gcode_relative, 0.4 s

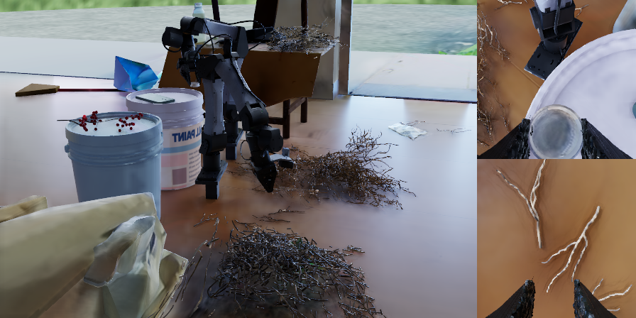R 219 -380 108, 23 7 -97, 35 -94 2, 30. L -95 -35 386, 27 -57 -78, -89 -46 2, 35. Camera 388 -2210 820, -14 94 -32, 99 14 -1

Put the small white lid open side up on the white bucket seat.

T1 G91 G1 X8.9 Y7.0 Z-17.9 A0.2 B0.0 C4.0 S29.9
T2 G91 G1 X-22.7 Y0.7 Z-12.8 A0.3 B-0.7 C-2.6 S30.5
